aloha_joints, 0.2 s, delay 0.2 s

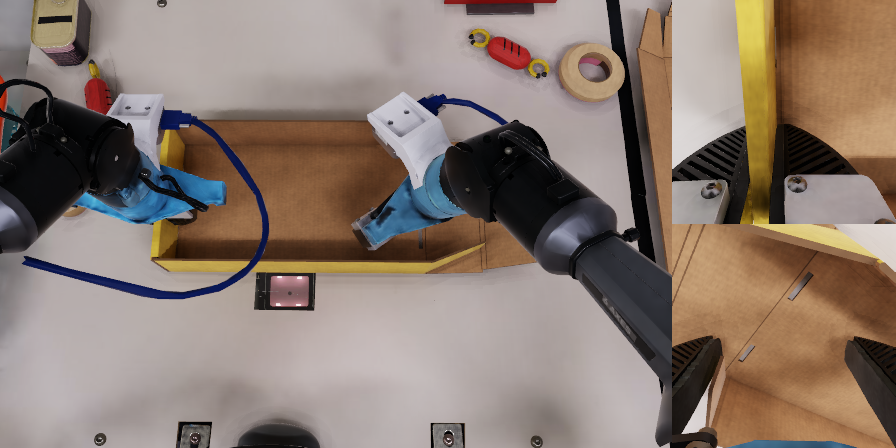R joints 25 101 -64 5 42 -12, 335 -112 180, 21 16 -96, -58 82 1, 96. L joints -21 102 -66 1 55 -21, 318 172 174, 7 -1 -100, 0 -100 1, 10. Camera 122 -29 834, 27 1 -96, 0 -100 -1
[-0.373, 1.787, -1.159, 0.019, 0.957, -0.369, 0.11, 0.437, 1.766, -1.109, 0.079, 0.736, -0.216, 1.00]

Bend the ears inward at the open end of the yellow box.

[-0.373, 1.787, -1.159, 0.020, 0.957, -0.370, 0.00, 0.392, 1.613, -1.150, 0.098, 0.853, -0.264, 1.00]
